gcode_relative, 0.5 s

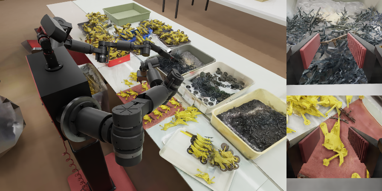R 516 209 48, 35 45 -82, 79 -62 0, 52. L 871 275 99, 78 -8 -62, -11 -99 0, 51. Camera -104 -704 956, 40 61 -69, 84 -55 1

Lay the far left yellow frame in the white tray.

T1 G91 G1 X4.6 Y-2.8 Z-21.7 A-0.3 B0.4 C-0.6 S52.6
T2 G91 G1 X0.2 Y0.1 Z-1.1 A-0.1 B-0.3 C0.1 S59.7
